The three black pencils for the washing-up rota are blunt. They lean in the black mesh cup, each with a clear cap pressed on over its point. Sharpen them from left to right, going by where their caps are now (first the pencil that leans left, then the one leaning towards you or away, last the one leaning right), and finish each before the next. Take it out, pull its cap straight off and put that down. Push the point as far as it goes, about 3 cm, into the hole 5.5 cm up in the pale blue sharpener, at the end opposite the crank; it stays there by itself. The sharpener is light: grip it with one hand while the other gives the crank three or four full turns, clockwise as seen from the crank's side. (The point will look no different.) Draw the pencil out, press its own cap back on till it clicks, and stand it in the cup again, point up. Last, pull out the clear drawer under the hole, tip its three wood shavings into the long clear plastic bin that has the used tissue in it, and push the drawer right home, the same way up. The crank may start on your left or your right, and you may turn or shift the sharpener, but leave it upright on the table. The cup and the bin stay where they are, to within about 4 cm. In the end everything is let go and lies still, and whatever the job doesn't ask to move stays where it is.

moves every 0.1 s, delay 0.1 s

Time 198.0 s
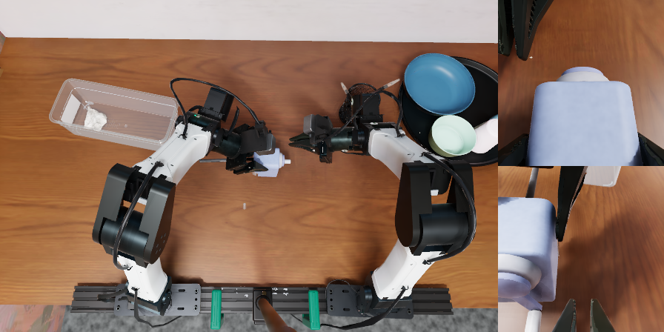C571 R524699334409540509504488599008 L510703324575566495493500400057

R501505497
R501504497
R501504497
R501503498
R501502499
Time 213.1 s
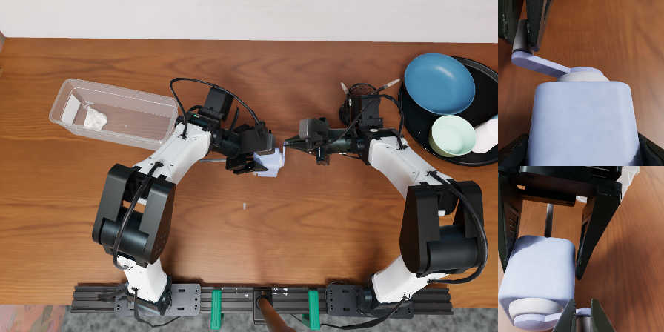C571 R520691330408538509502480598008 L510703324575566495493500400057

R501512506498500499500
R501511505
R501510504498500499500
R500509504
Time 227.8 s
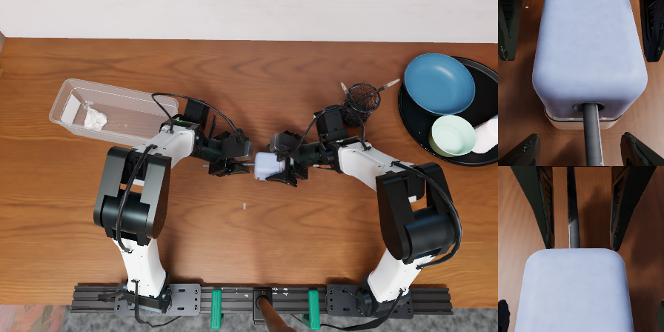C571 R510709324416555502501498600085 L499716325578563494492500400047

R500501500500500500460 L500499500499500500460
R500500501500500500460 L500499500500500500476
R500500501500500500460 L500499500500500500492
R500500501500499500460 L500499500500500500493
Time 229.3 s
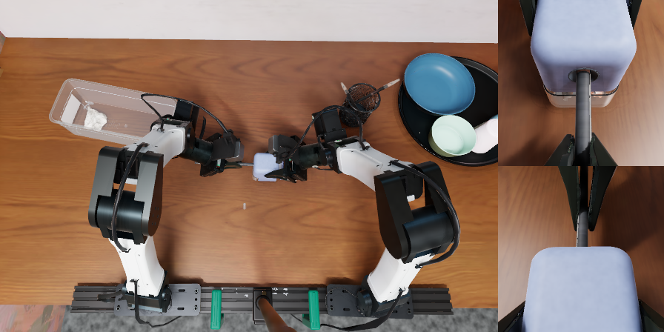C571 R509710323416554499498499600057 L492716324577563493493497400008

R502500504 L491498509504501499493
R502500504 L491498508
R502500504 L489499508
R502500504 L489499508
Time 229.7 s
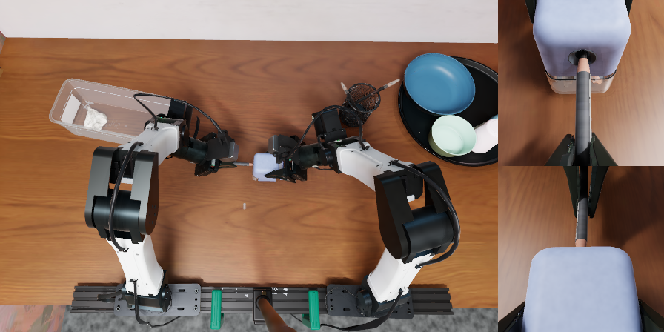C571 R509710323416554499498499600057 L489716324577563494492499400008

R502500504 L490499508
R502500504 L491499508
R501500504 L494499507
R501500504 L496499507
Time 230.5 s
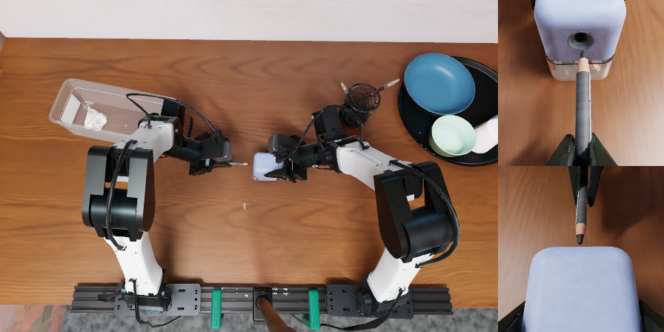C571 R509710323416554499498499600057 L487716324577563494492500400008

R502500502 L498499506
R502500502 L498499506
R502500502 L498499506
R501500502 L498499506
R502500502 L498499506
R502500502 L498499505
R501500502 L499499503
R501500502 L500499502
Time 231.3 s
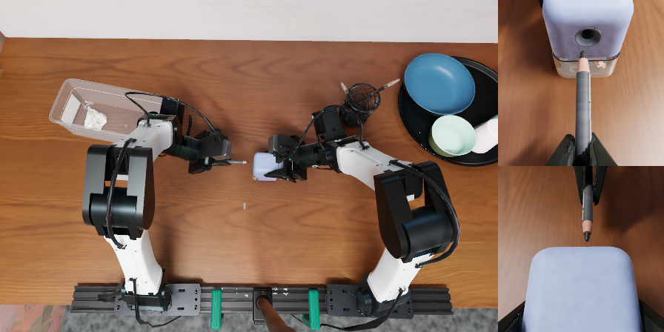C571 R509710323416554499498499600057 L486716326578563494492501400008

R502500502
R502500502
R501500502
R501500502
R502500502
R502500502
R501500502
R501500502
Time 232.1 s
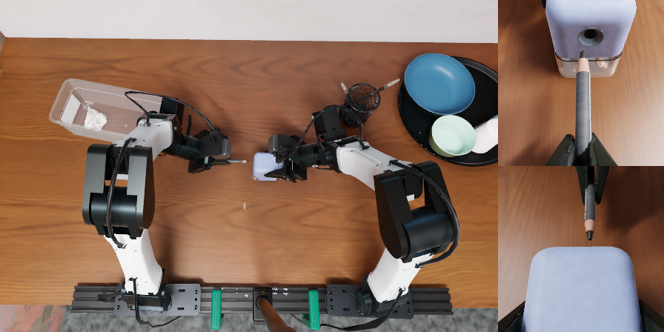C571 R509710323416554499498499600057 L486716326578563494492501400008

R501500502
R502500502
R502500502
R501500502
R501500502
R501493503502502500490
R499485503503503501490
R500486503503503501524
R500486502503502501524
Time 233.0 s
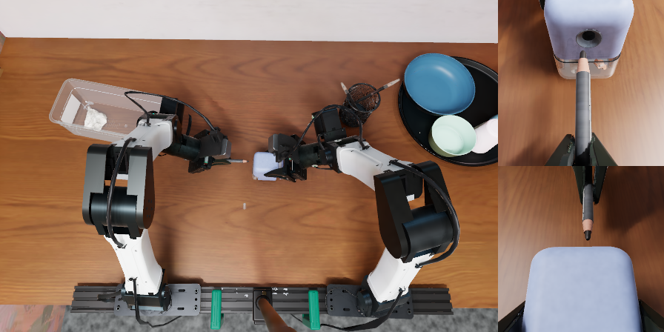C571 R509710324416555501500499600060 L486716326578562494492501400008

R499486500504501501520
R499486499504500502500
R499485499504499502500
R498485498504499502500
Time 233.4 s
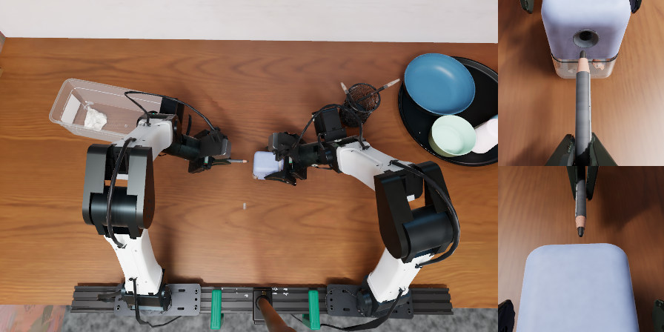C571 R509710324417556501501500600080 L486716326578562494492501400008

R498485498504499502500
R498485498504499502500
R515469501506498503500
R531454504507498504500
R536448495510505503491 L495478505503499500493
R529448482513510502491 L489457511506498500493
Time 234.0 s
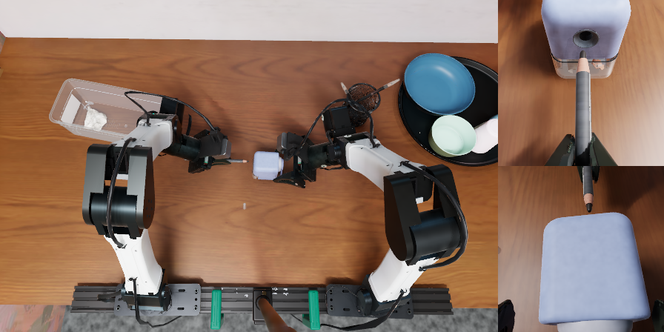C571 R519705324418557503506504600076 L486715325578562493492499400008

R510461454507517500482 L488448514508498500493
R496477442501524499487 L490445514511499501493
R480496444495529498482 L499451514508499501493
R471509451491531499488 L505456516505499502493
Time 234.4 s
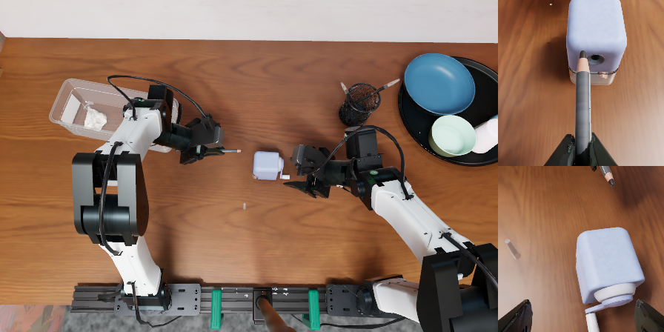C571 R518693308421556524522489597052 L483701330578562497495502400008

R470531465487531497489 L508467521502497503493
R473545476485530495494 L509476524499496504493
R474546483488529495492 L511479523497495505493
R474542485492528495494 L512481524496495506493
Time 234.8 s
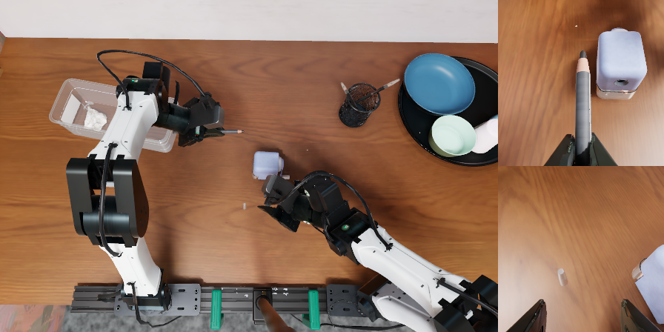C571 R503704296429562533541497591039 L484690338577563502498505400008

R488526492495523497500 L508488515496496505493
R502512501498518499500 L505494508498497504493
R508501506501511500500 L503506498497499503493
R505499501503504500500 L503513494497500503493
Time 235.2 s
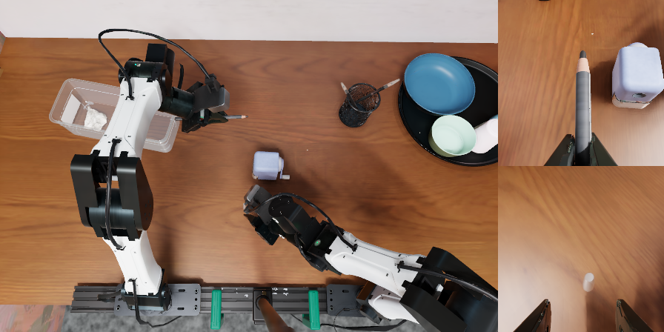C571 R499710295438566542556500583037 L485686343576565503501503400008

R503500498 L503512494498501503493
R502500496 L503512493497501503493
R502500495 L504510494498501502493
R502500495 L504510494497501502493
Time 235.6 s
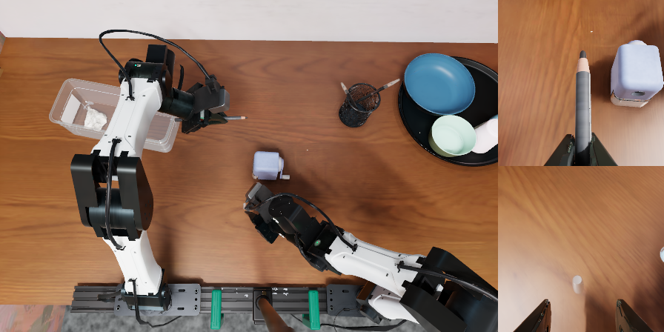C571 R499710295438565544557499582037 L485687342575566503501503400008

R502501495 L504510494497501502493
R502500495 L504509495498501502493
R502501494 L504509495498501502493
R502500494 L504508495498501502493
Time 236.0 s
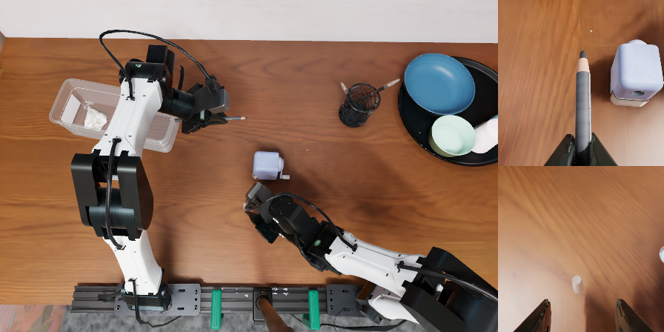C571 R499710295439566544557498582037 L485687342575566502501502400008

R502500495 L504508495498501502493
R501500495 L504508495498501502493
R501500495 L504508495498501502493
R501500495 L504508495498501502493
R501500495 L503508495
R501500495 L501506497
R501500495 L500503499
R501500496
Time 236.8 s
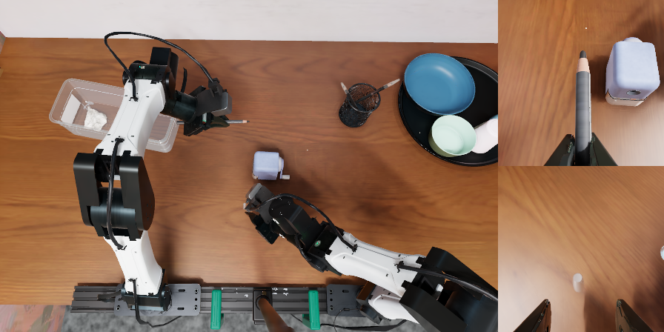C571 R500711295439566544557498582037 L486689341574567501500501400008

R501498498
R500496499
R499496500
R499495500
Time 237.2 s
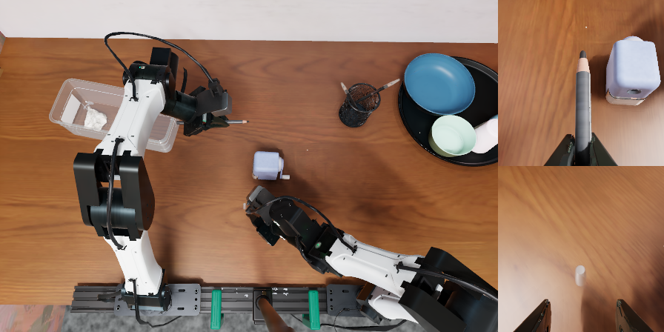C571 R500711294439566543557498582037 L486689341574567501500501400008

R499495500
R499495500
R499495500
R499495500
R499496500
R500497500
hold
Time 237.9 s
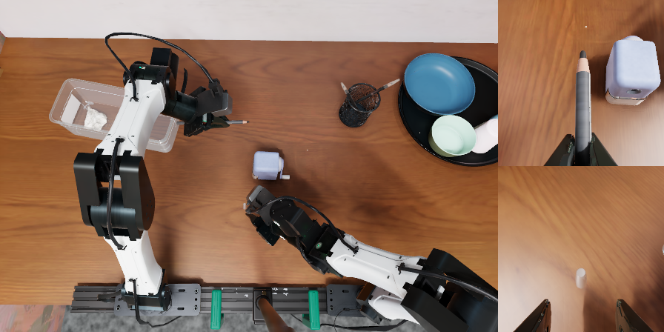C571 R500710294438565544556498583037 L486689341574567501500500400008

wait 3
R491503506501500501500
R481506513502500502500
R480514514
R481515514
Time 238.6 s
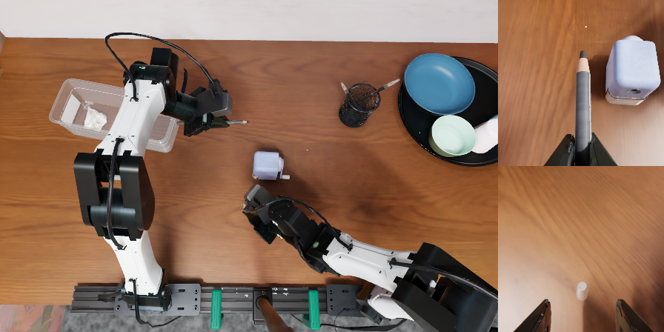C571 R497713296437564544556498583037 L486689341574567501500500400008

R481509515
R481508515
R485505511
R487499509
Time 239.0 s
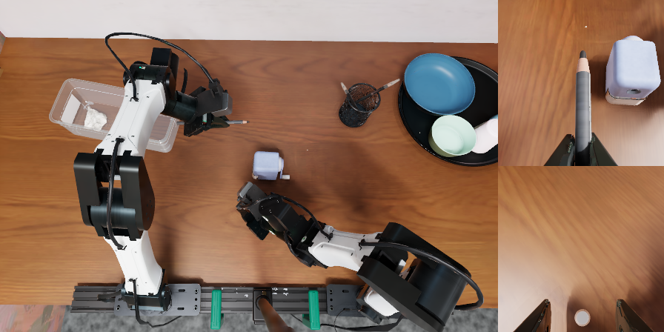C571 R494717299437564545556498583037 L486689341574567501500500400008

R489495509501500502500
R491497507
R495501504500500500500
R498504502
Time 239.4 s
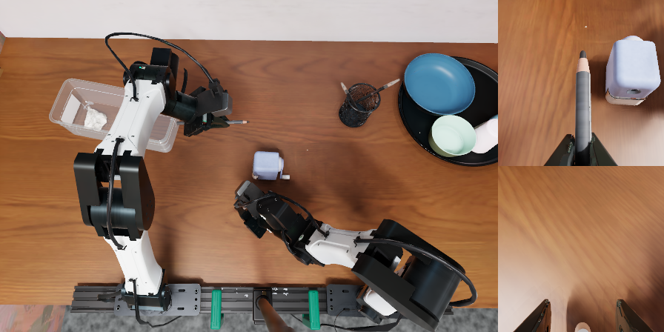C571 R492716299437563545556498583037 L486689341574567501500500400008

R500507500498500498500
R502509499498500498500
R504511498498500497500
R504511497498500497500
R504510498498500497500
R503510498498500498500
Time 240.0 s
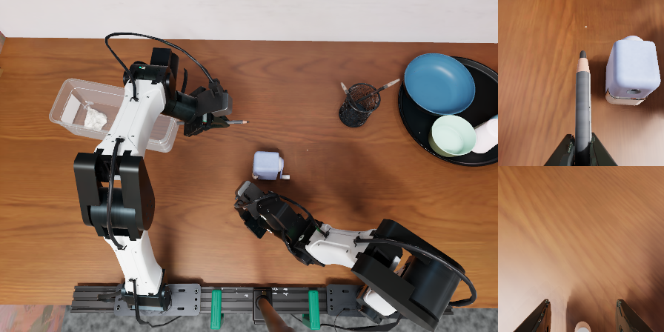C571 R493717299437563545556498583037 L486689341574567501500500400008

R502509498498500498500
R502509499498500498500
R502509499498500498500
R502509499498500498500
R502508499498500498500
R502508499
R502509499498500498500
R502509499498500498500
R502508499
R502508499498500498500
R502508499
R502508499
R502508499
R501507499
R501505499
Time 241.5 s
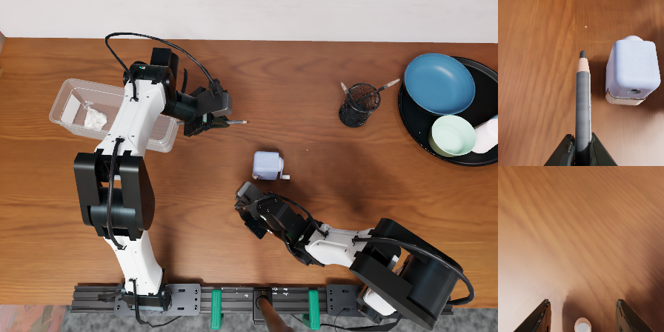C571 R493718299438564544556498583037 L486689341574567501500500400008

R500502500
hold
hold
R499494501500500501500
R499488501501500502500
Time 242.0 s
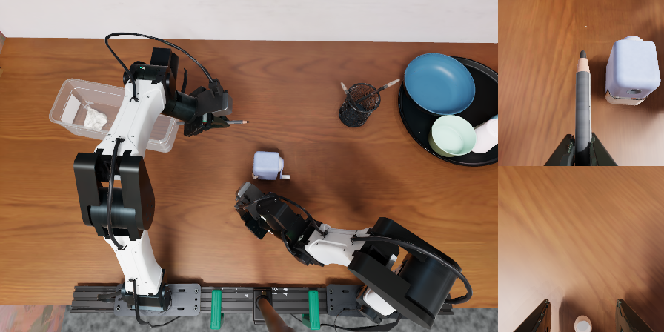C571 R493719299438565544556498583037 L486689341574567501500500400008

R498487502502500502464
R497485503503500503464
R497489503502500503488
R497490502502500502491
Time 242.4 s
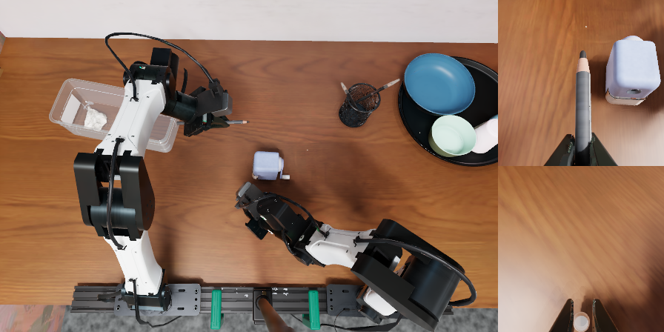C571 R494718299438565544556498583010 L486689341574567501500500400008

R498491502501500502491
R498491502501500502491
R497491502
R497490503502500503491
R496466508502502505491
R495444512502503506491
